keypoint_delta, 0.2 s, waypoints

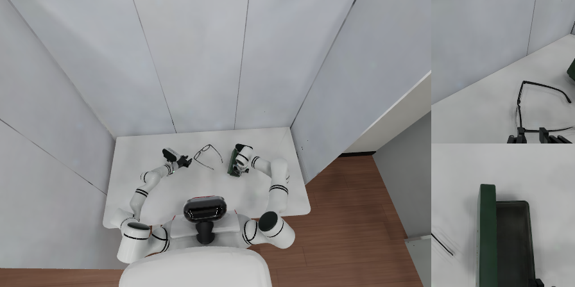R 143 1321 528, 5 98 17, 97 0 -25, 2. L -176 1245 579, 45 66 60, 80 0 -60, 25. Camera 1363, -1 88 48, 100 1 0

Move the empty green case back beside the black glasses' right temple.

R502506532503501498494501500 L500500500503500497496500503
